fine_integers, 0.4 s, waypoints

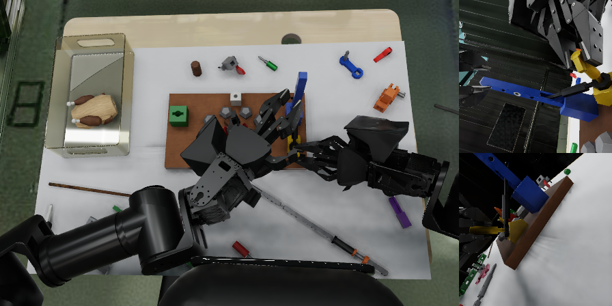R 360 -82 72, 27 89 -37, -81 0 -59, 10. L 409 -52 196, 78 -63 2, 62 76 -21, 23. Camera 137 8 821, 29 6 -96, 1 -100 -6
35967,-8168,7183,-16397,10957,3793,1043,40892,-5243,19605,3704,15512,-6979,2250

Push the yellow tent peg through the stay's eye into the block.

36862,-8262,6023,-16412,11020,3742,0,40896,-5236,19597,3708,15513,-6979,2346
